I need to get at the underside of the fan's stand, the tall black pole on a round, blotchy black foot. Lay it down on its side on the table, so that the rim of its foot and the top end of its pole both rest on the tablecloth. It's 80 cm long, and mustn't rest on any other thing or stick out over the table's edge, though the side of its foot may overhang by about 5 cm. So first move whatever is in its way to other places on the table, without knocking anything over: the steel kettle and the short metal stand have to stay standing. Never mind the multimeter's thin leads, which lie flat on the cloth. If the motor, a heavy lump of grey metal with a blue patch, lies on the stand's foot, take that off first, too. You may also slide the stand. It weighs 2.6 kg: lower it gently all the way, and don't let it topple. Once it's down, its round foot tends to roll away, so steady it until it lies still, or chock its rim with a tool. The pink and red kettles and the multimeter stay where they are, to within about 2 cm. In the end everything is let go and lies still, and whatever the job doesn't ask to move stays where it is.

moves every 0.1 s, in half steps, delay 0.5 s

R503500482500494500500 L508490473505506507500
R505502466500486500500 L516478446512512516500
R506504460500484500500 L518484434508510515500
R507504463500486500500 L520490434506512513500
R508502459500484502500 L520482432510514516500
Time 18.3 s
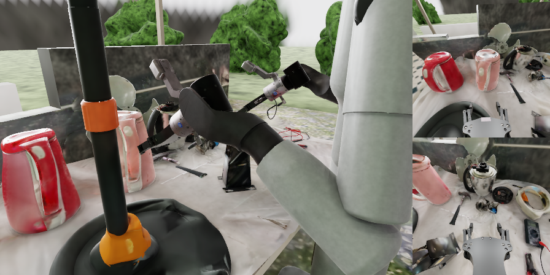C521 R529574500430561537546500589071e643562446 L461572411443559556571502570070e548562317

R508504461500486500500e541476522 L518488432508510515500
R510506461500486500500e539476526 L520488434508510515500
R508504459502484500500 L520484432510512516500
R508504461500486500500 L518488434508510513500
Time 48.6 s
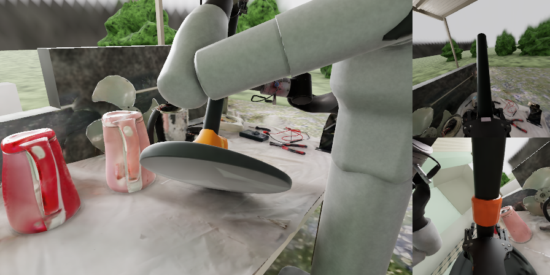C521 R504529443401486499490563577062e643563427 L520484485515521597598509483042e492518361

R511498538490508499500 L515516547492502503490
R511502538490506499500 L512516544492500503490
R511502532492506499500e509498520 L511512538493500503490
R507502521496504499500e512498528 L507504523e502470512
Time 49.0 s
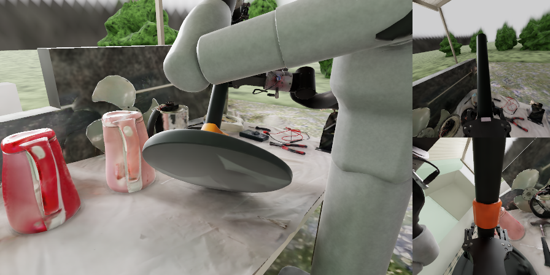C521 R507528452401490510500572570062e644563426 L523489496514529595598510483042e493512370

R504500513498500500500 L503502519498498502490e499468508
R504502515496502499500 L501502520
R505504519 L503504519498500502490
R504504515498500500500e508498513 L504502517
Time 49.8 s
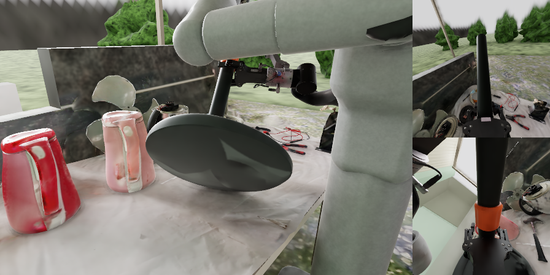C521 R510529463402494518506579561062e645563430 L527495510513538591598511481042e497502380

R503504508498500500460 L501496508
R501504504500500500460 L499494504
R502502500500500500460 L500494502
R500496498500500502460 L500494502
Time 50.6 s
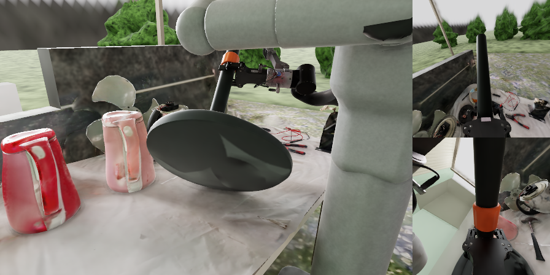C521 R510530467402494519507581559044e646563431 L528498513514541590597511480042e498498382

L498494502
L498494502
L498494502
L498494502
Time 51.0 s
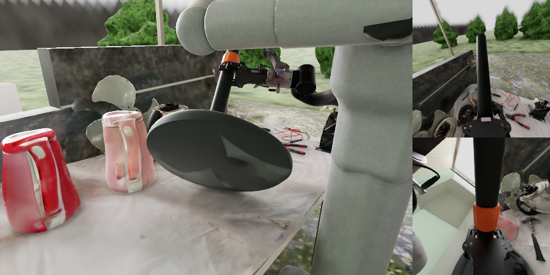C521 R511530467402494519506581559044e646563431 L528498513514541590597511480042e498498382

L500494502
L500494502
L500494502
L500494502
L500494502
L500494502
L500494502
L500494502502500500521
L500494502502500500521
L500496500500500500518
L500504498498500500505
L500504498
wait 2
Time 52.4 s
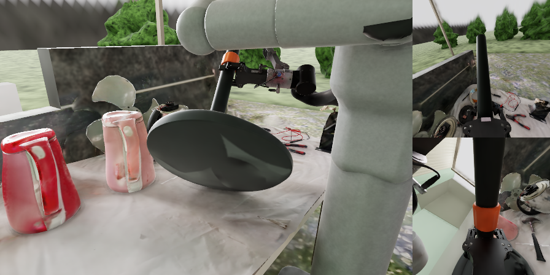C521 R511530466402493518505581559044e647562432 L528497514513540591597512480050e498498383

R503502510 L495492477500500500505
R506504517496502499490 L493482454500500500505
R508508529492502501490 L488478446500500500506
R511510538492502503490 L490484446498500500500
R515514547487504504490 L491500450493500503500
R518518553485504504490 L495512455489502504500e479474463
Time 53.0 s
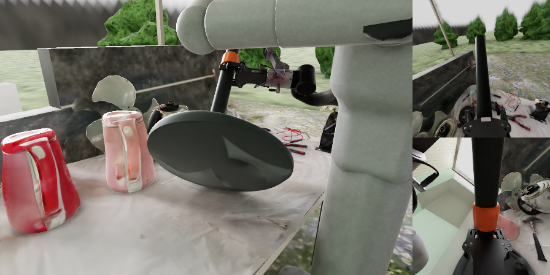C521 R510530466402493517505581558044e647562432 L528496513513540590597512480062e498498382

R523524562483504506490 L496522461487504504500e483466467
R527528567483506506490 L491524468489504506500
R518518545490504503490 L497518481492502503500
R520520543490504503490 L497518481492502503500
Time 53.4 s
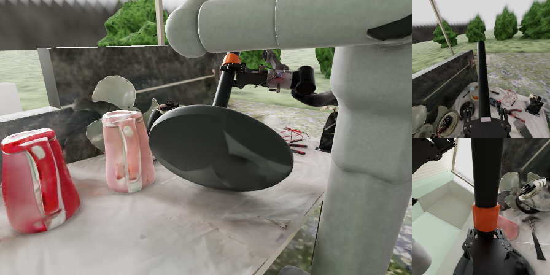C521 R512531471402493518504585553044e647562432 L527494502514543589597512480068e494498375

R524526554485506506490 L498524475489504504500e491466478
R522524546487506504490 L497518481491502505500e493460479
R522524544487506504490 L492514483493500507500
R527530550485504506490 L497522477489502504500
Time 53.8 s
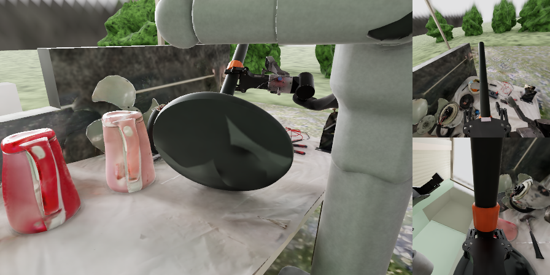C521 R516536482403492521502591542044e649562432 L526499495515551585596512476068e491494370

R522524542489504504490 L497520481492502503500
R524526540489506504490 L497518481492504503500e497466481
R528530545485504508490 L498526475489504504500e497456479
R523526538487504506490 L492516483493502505500
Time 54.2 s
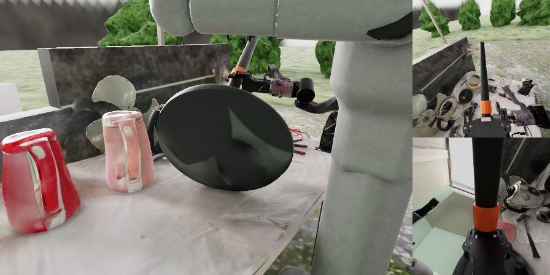C521 R520541491403492525501595533044e650561431 L526504491515557581596512473068e490490367

R519522533489504506490 L497518479491502505500
R523530538487504508490 L496526473487502504500
R524534540485504508490 L498532469485504504500e502464484
R519528533489502506490 L498532469487504506500e504456484
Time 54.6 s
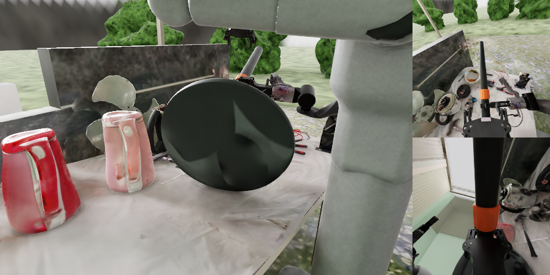C521 R525548499404492528498597522044e650561431 L526509487516563576595511470068e489487365

R511520522491500505490 L492528471487504508500
R508516515493500505490 L496530471485506506500
R502514500495500505490 L494532471485504506500
R497516490493500505490 L494532471487502504500e508464489
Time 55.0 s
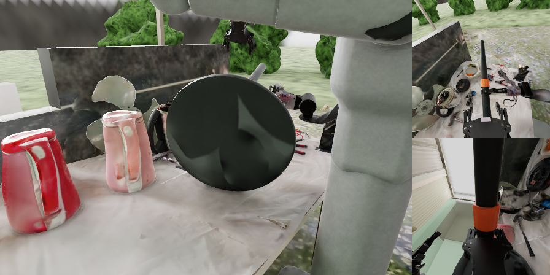C521 R529555506406491532494599512044e650561431 L526514482516570570594511467068e489483363

R488518470492498503490 L498532469487504504500e510456489
R484520455491498505490 L492530469485504508500
R479520438493496505490 L494532471485504506500
R476520430493496503490e509494477 L498532471487504504500
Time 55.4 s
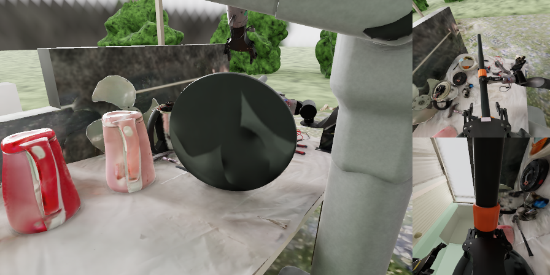C521 R532560511406490533491600505044e649561431 L526522475516578561592511462068e490477361

R473518423493496503490e513492480 L500532472487504504500e514464498
R471516419493496503490 L500530472487504504500e518454501
R479512438495496503490 L495516481491504507500
R480510441495496503490 L499520480489504504500
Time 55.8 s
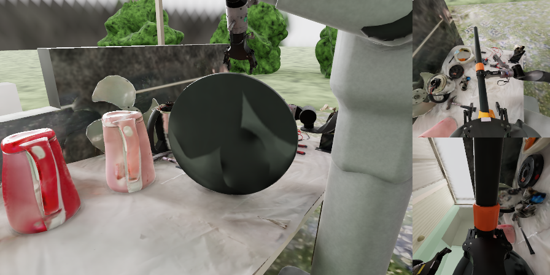C521 R531564506407490535489599500044e649562427 L525529469515584552591510459068e491471360

R480508441e515494496 L500528474487504504500
R483510425495500503490e521490493 L498534471485504506500e517470509
R490510418496500501490 L498534469485506506500e523464509
R502512417495504503490 L496530471487506506500
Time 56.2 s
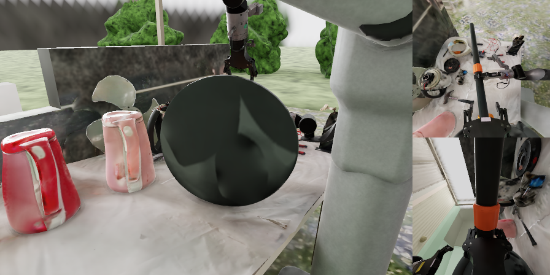C521 R526568494407490536487599495044e650561422 L525535463514589544589508455068e493466360

R512512419495510503490 L498530471487504504500
R508506445496506501490e525486496 L501520482492502503500
R507506451495506503490e527490510 L501520482491504505500e521472511
R512500449499508504490 L500526476487504504500e526466516
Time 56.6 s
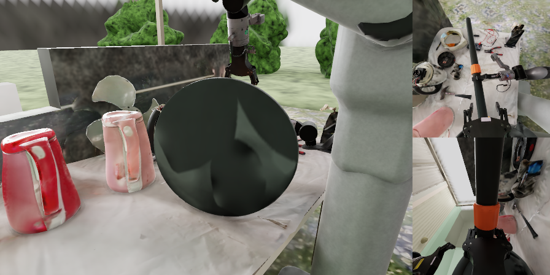C521 R524571483408489538486599493044e652559419 L525542458513593534588506452068e495463361

R507502453 L495518481491502505500
R506506462498500502490e513496508 L496518485493502503500
R508502473499504504490e514498518 L501520482492504503500
R504502470501502504490 L501520480490504503500e520480515
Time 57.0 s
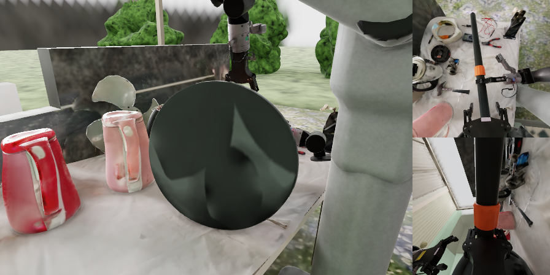C521 R527574472412490546484598490044e655556412 L525547453511596526586504449068e497461363

R498498475 L502512488494502501500e523476511
R496498483 L495506493497502504500
R498496486500498502490e508502525 L497508493495502503500
R498498486e509504532 L499510490
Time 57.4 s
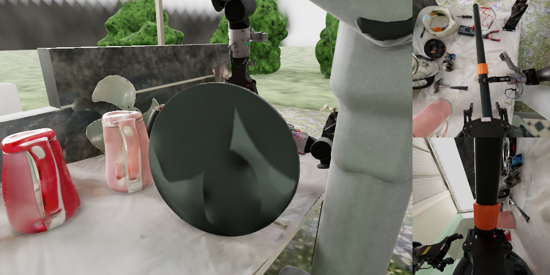C521 R530576466415490551482598489043e658555411 L524551449509598520585503447068e500457365

R496494485 L499510492496502501500
R496494487 L499512490e513490510
R498496488502500502490 L499512490496500501500e515488510
R498496488 L497504493
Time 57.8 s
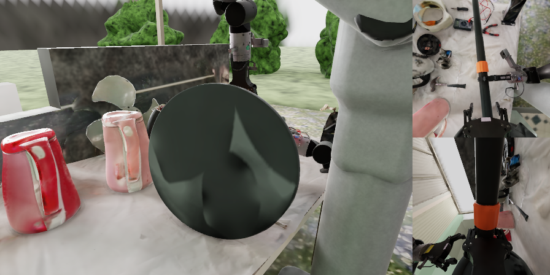C521 R531577464416490553481598489044e659554412 L524554446508599515584501446068e503454367

R496494487e503502519
R496494489e505502521
R494492489504494503490
R496492489
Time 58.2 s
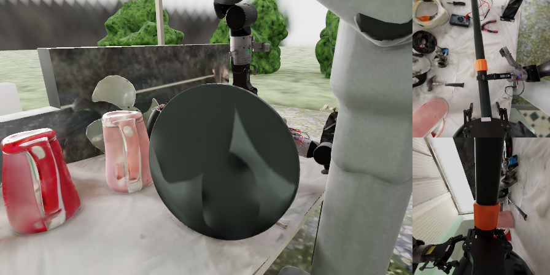C521 R531578463416490553481597488043e660555416 L525557444508599512584500445068e504454369

R499494496
R498496498
R498496498
hold
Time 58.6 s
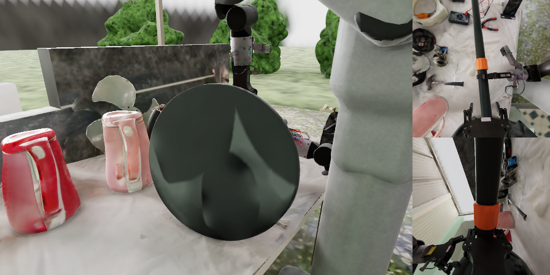C521 R531578463416490553481597488043e660555417 L525557444507599511584500445068e505453369

hold
hold
hold
R500500500498502498490 L496500497
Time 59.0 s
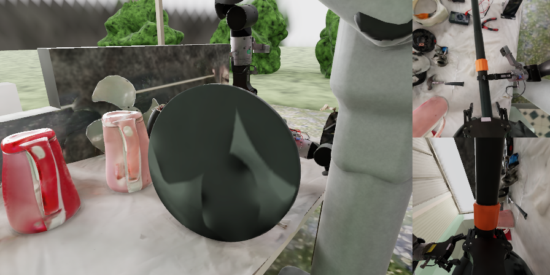C521 R531577462415489552480597489043e660555418 L524557444507599511584500445068e505453369

R498500502 L495500493502498498500
R497500504497502495490 L492502489505496497500
R495500503495502493490 L488502486507494495500
R497504506493504491490 L490510488507496495500
R499508508491506491490e501502510 L489516492505498497500
R499512510491506491490e500504514 L494530499500502498500
R497512510491504491490 L495538509498504500500
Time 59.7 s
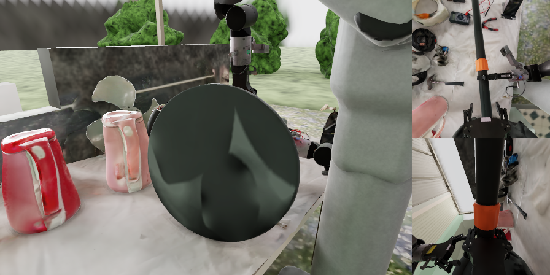C521 R530577462415490553482598488043e660555418 L524557443507599512584501446068e504453368

R496514512491504493490 L500546514498506500500
R500518512491504493490 L502550516498506500500e487544530
R500516512493502495490 L504552515496504501500e485550530
R503516510493502495490 L508546513
